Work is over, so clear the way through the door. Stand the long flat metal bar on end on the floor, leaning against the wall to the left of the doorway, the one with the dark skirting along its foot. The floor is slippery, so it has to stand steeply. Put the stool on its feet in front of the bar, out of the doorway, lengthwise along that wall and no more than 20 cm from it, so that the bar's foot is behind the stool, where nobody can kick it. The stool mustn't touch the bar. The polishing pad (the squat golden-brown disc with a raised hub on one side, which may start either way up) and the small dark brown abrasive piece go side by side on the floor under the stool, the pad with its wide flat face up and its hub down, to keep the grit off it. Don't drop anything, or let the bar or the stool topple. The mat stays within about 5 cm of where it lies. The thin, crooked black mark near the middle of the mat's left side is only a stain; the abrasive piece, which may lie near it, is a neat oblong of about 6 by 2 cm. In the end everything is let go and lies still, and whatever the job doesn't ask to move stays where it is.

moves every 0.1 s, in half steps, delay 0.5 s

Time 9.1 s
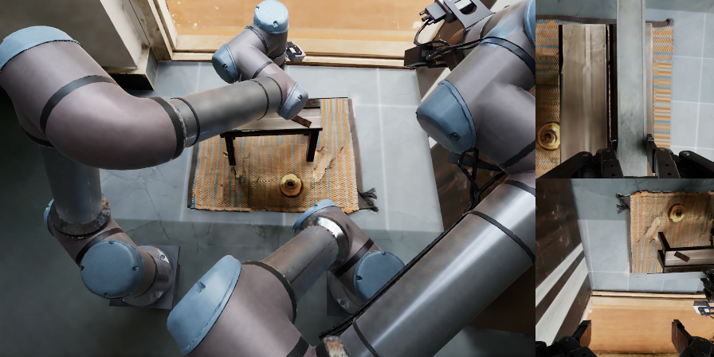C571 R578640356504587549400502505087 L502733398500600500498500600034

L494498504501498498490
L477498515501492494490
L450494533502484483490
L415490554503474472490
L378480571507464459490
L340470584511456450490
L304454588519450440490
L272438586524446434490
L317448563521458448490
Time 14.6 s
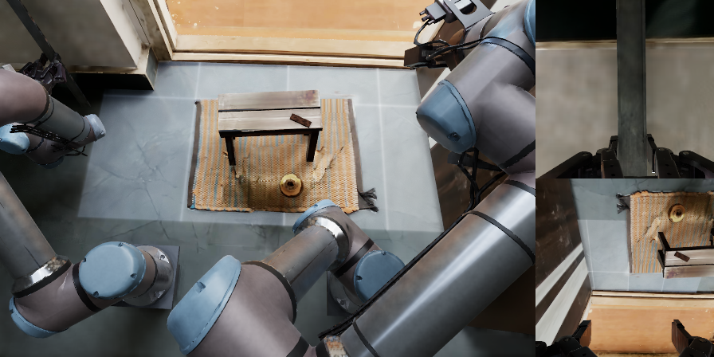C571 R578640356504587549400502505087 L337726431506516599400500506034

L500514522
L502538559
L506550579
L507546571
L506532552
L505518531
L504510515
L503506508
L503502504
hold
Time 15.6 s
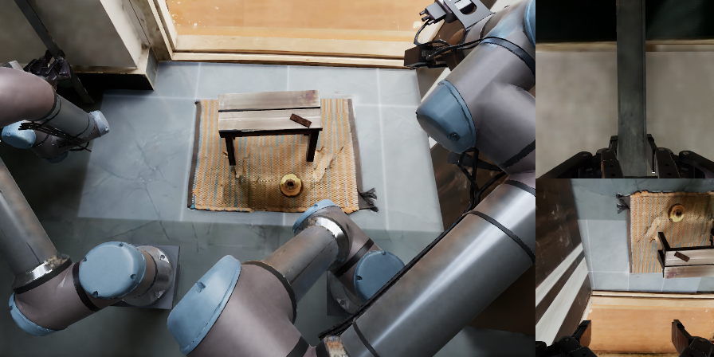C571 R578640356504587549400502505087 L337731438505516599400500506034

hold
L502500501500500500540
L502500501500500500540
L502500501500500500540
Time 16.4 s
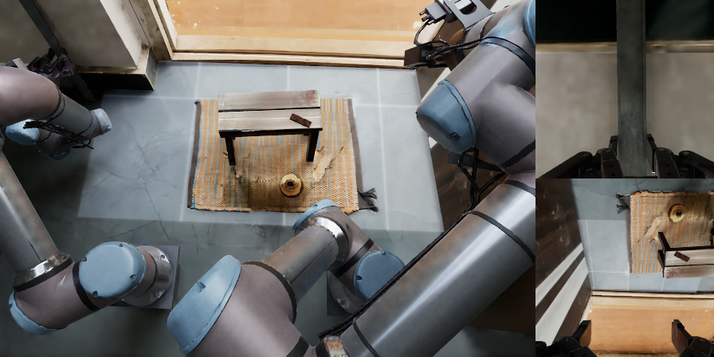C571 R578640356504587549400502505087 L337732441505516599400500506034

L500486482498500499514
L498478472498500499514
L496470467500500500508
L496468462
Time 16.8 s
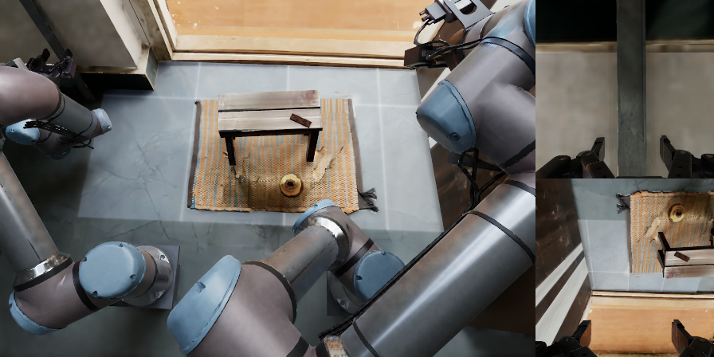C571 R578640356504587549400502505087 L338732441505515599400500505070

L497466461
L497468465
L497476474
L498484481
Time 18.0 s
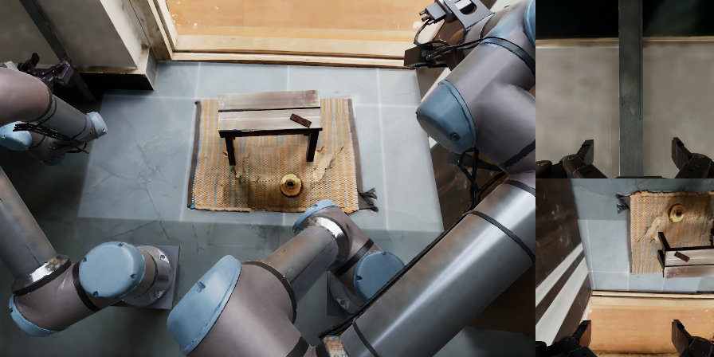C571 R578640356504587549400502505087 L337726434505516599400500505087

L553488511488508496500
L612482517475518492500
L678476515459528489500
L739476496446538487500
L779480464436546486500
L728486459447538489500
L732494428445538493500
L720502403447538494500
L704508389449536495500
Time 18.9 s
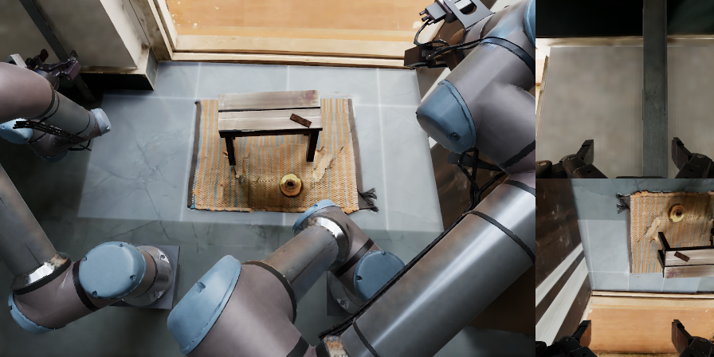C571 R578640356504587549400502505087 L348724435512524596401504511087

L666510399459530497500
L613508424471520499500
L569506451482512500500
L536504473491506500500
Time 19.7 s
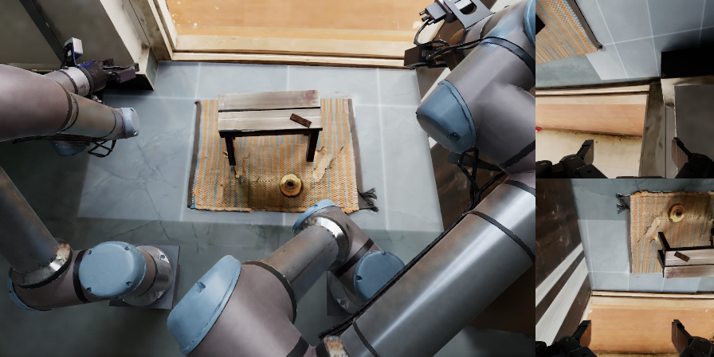C571 R578640356504587549400502505087 L399722420540558571408520535087

hold
hold
L508504502499502502500
L526508511497508505500
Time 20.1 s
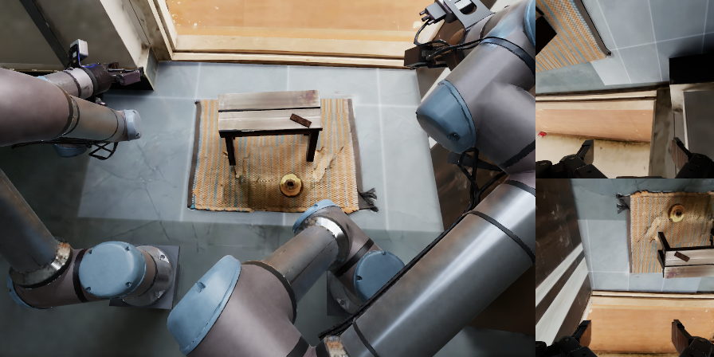C571 R578640356504587549400502505087 L402723417541560569409521536087

L558516522494516513500
L597526535490528520500
L640534542487540527500
L684540544485552535500
L722544539483564543500
L756546524482576549500
L706534513487562540500
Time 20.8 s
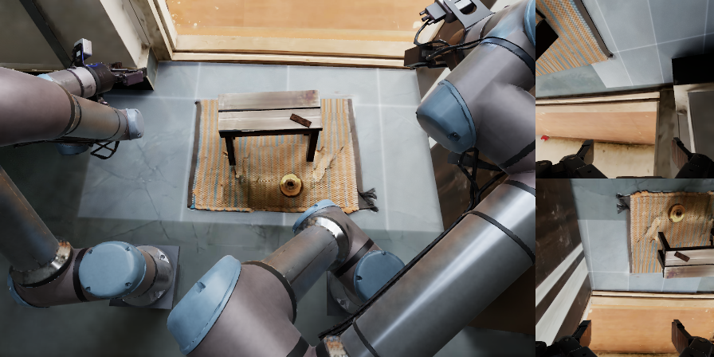C571 R578640356504587549400502505087 L405724418542562566410519539087

L724534493487570545500
L741530472488578547500
L772526447489592555500
L718518452491574545500
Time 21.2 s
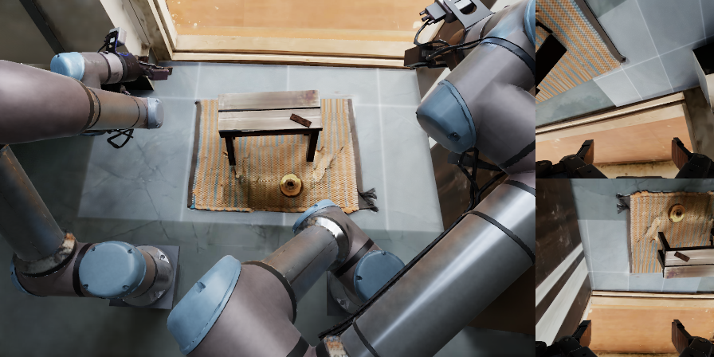C571 R578640356504587549400502505087 L425729423545572553417511555087

L728512428492582547500
L730506406493588550500
L741498378493598555500
L689496397495580542500
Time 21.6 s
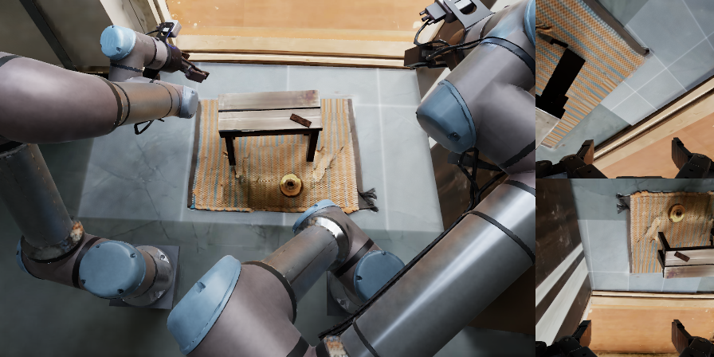C571 R578640356504587549400502505087 L453733423544583535436501577087

L684488381496584545500
L670482372497584543500
L667474362498588544500
L655470358498586544500
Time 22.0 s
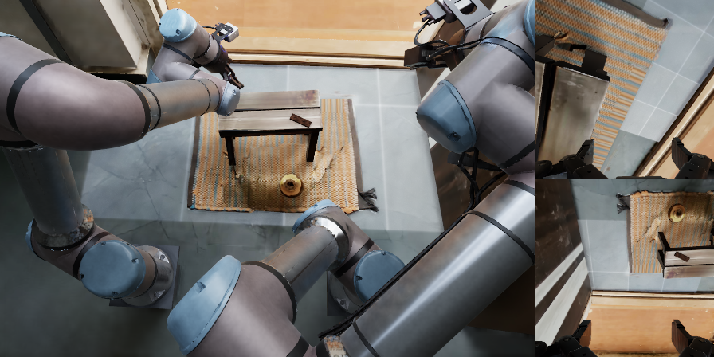C571 R578640356504587549400502505087 L481736415535592518467494594087

L634468365499578538500
L604470384500566531500
L575476412499550524500
L548482443499532515500
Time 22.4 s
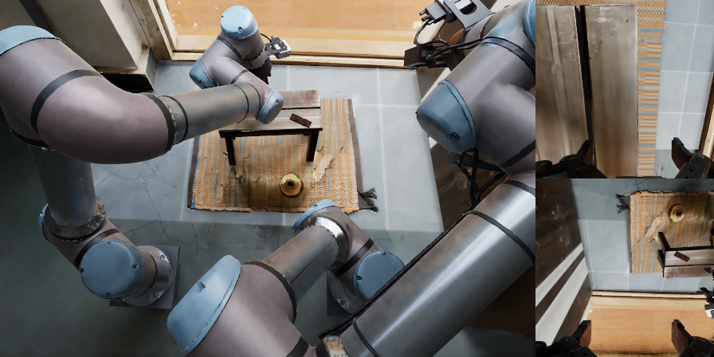C571 R578640356504587549400502505087 L504735401521598505504494600087

L527488469500518509500
L514492485500510504500
L508496493
L504496497
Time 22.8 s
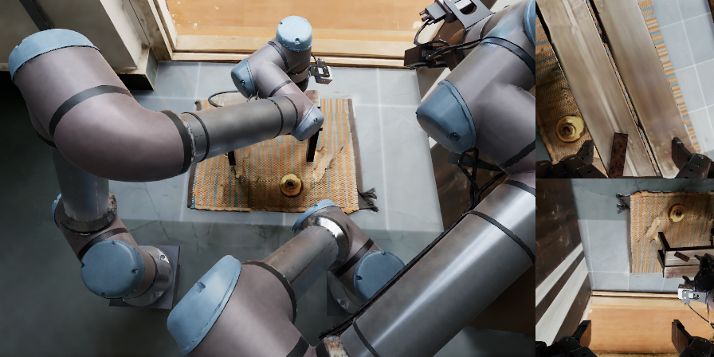C571 R578640356504587549400502505087 L521732385505600500537498593087

hold
hold
hold
L502510501502500501461
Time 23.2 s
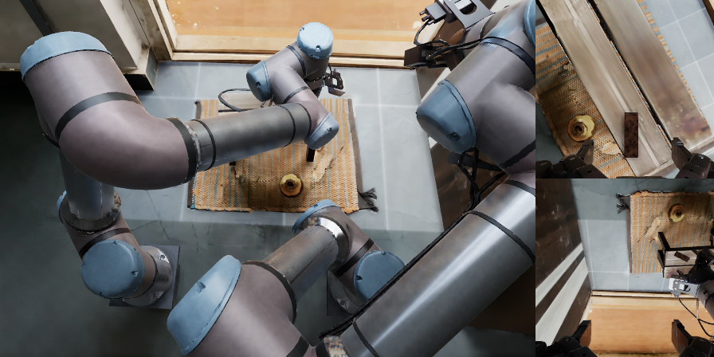C571 R578640356504587549400502505087 L525730380500600499546501589087

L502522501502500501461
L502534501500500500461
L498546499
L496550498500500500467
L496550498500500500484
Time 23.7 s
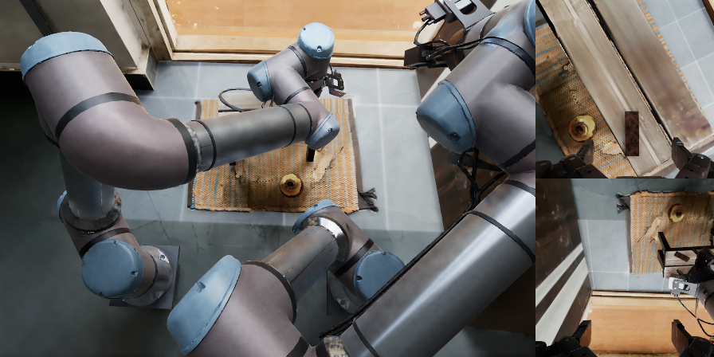C571 R578640356504587549400502505087 L525730379500600499547501588087

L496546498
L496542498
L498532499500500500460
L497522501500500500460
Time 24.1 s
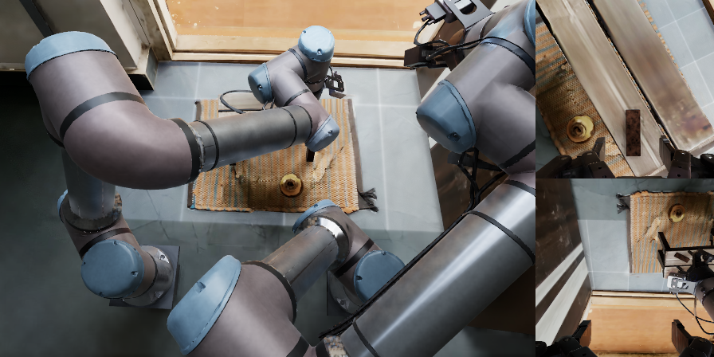C571 R578640356504587549400502505087 L526733380500600500547500588056

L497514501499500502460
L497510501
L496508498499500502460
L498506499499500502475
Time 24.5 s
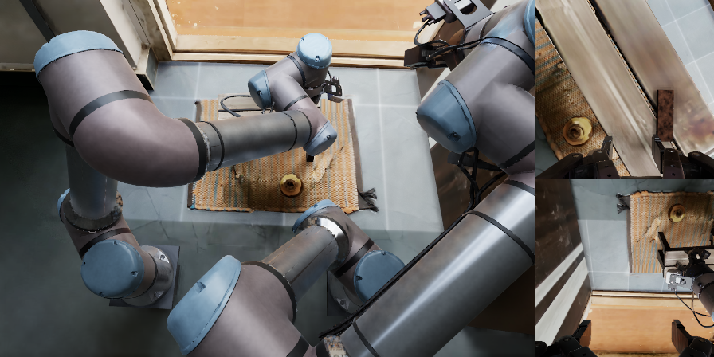C571 R578640356504587549400502505087 L526737380500600500547500588048

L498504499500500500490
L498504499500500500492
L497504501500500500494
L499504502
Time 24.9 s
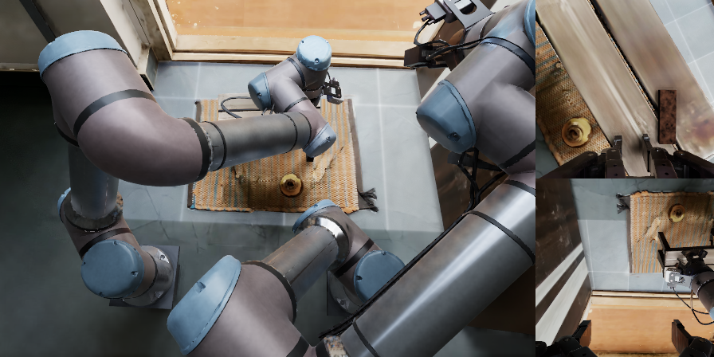C571 R578640356504587549400502505087 L525739380500600500548500588017

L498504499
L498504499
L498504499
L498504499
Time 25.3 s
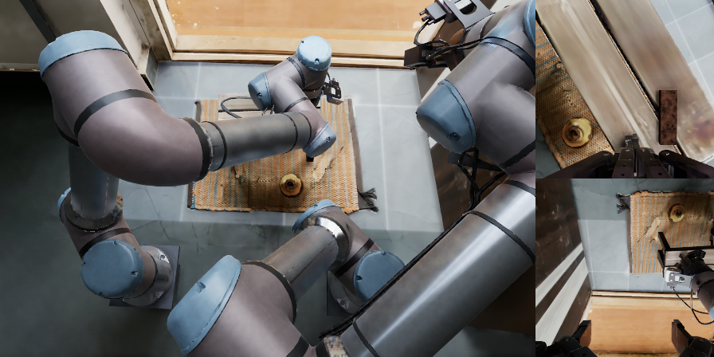C571 R578640356504587549400502505087 L525739380500600500548500588000

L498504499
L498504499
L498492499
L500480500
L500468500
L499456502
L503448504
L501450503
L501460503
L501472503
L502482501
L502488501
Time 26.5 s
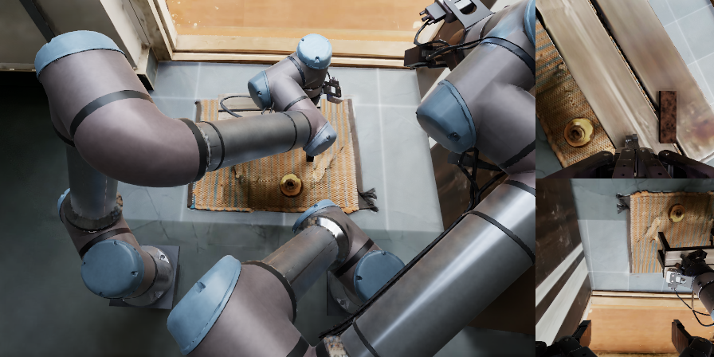C571 R578640356504587549400502505087 L525737379499600500548500588000

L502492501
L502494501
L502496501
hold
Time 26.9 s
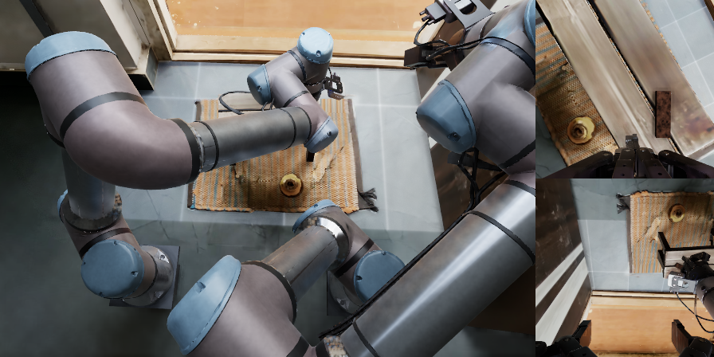C571 R578640356504587549400502505087 L525733379499600500548500588000

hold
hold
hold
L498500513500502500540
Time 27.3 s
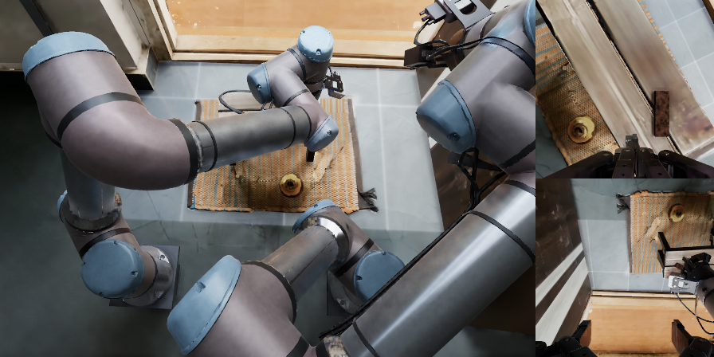C571 R578640356504587549400502505087 L525732379500600500548500588000

L497500525500502500540
L496500536500502500540
L492502543500502500540
L493504546499502502540
L492504547499502502525
L491504549499502502510
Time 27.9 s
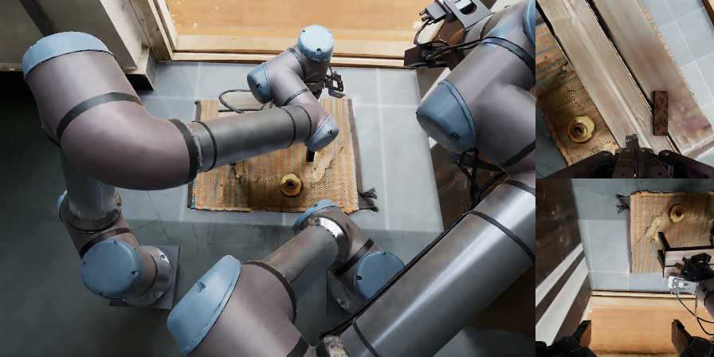C571 R578640356504587549400502505087 L525731380500600500548500588000

L491504540500502500507
L493516532500502500505
L495528524
L496538518
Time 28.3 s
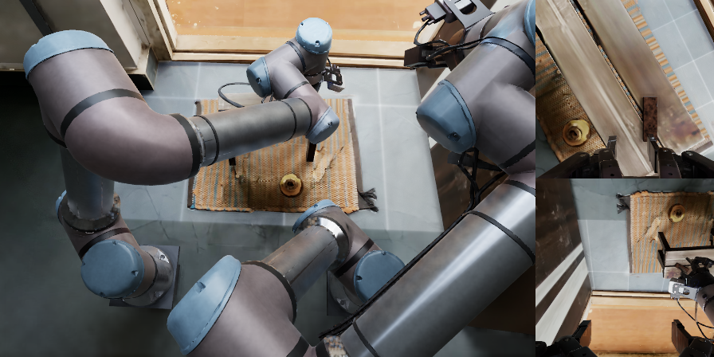C571 R578640356504587549400502505087 L525730385500600500548500587039

L497544514
L496546512
L497546510
L496544507
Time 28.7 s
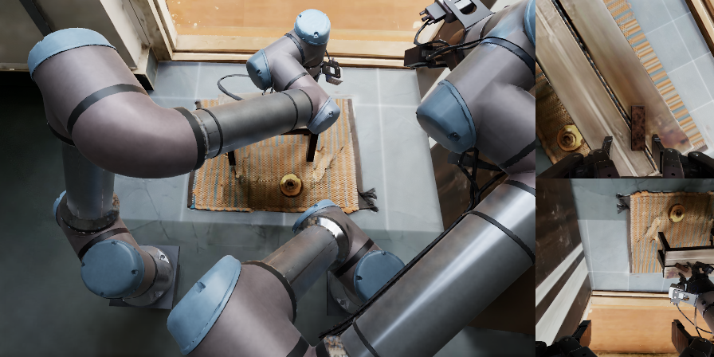C571 R578640356504587549400502505087 L524731390500600500549500587047

L496536504
L496526503499502502460
L496518500499502502460
L496512500499500502460
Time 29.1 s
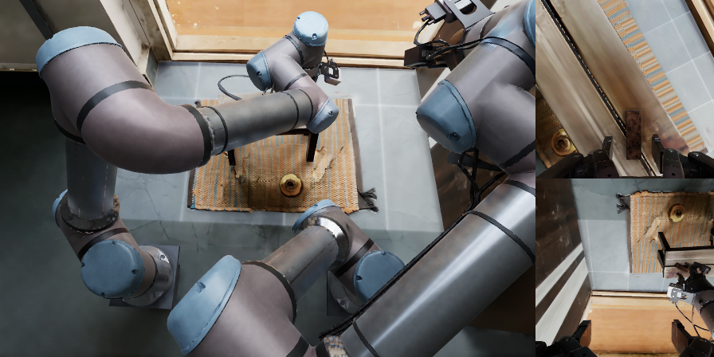C571 R578640356504587549400502505087 L524735392500600501549499587047

L496510500
L497508501499500502460
L497508501499500502476
L498508499499500502481
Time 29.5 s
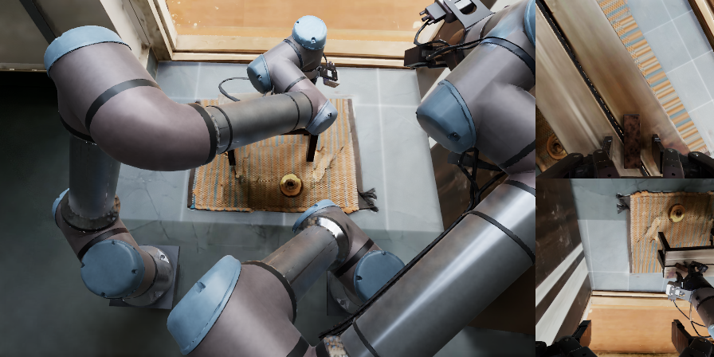C571 R578640356504587549400502505087 L524738392500600500550499587047

L498508499499500502482
L496508498500500500482
L496508498
L496506498
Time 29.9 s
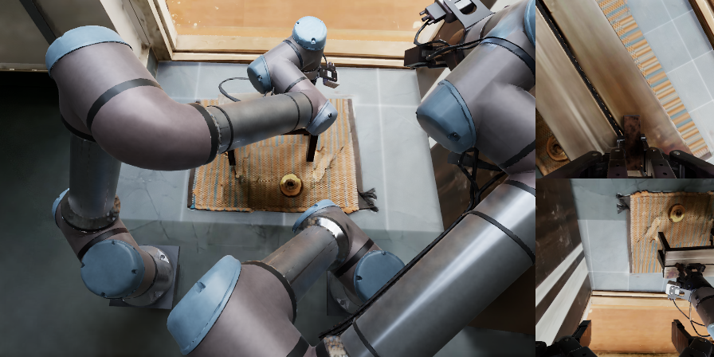C571 R578640356504587549400502505087 L524739392500600500550500587018

L496508498
L496506498
L496494498
L496482498
L496470498
L498460499
L500454500
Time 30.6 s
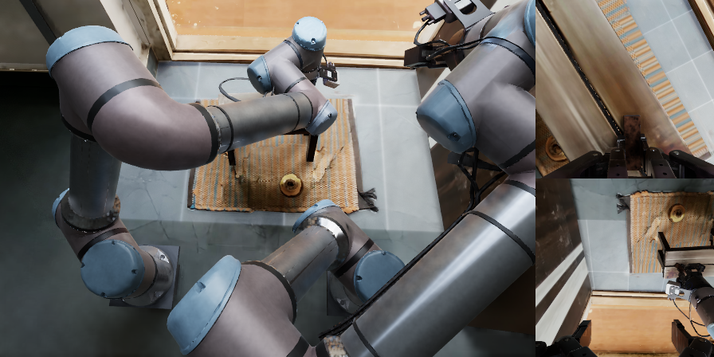C571 R578640356504587549400502505087 L524739393500600501550499587018

L498456499
L498466499
L498478499
L500488500
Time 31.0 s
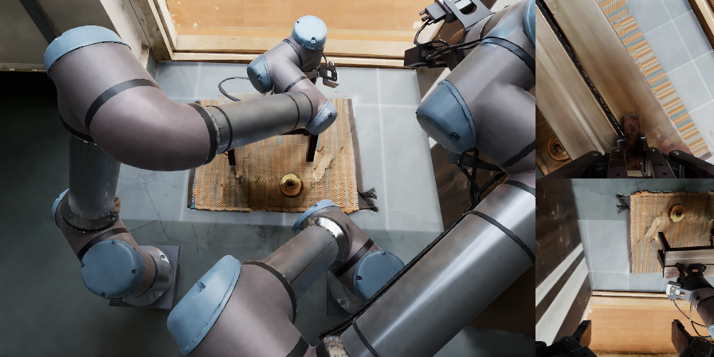C571 R578640356504587549400502505087 L524737392500600500550500587018

L500494500
hold
hold
hold
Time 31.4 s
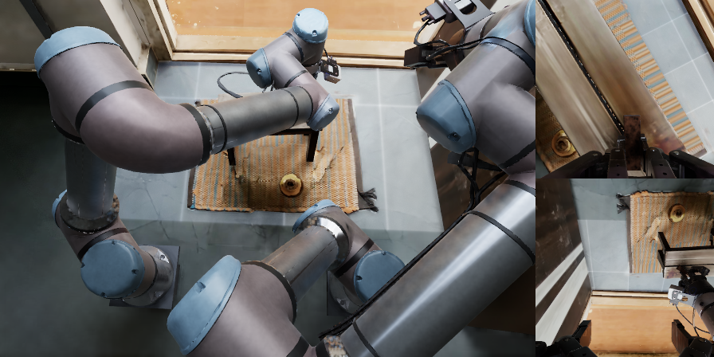C571 R578640356504587549400502505087 L523732392500600500550500587018

hold
L470504512497498501490
L392506538496494503490
L286512563493490505490
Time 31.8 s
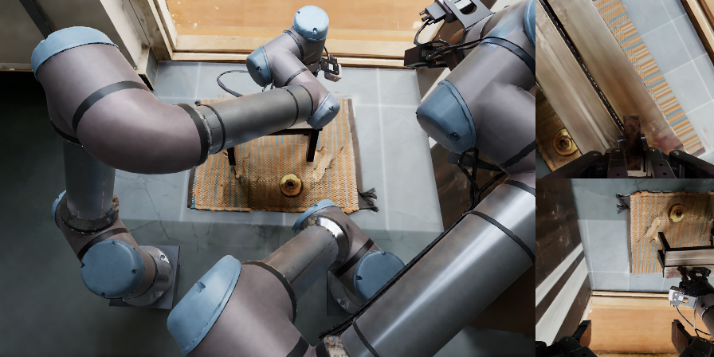C571 R578640356504587549400502505087 L523731392500600500550500587018

L298512556494490504490
L222516557491488505490
L285512538492490503490
L234516527490488502490
L299512514492490503490
L277514504492490503490
L309512494493490501490
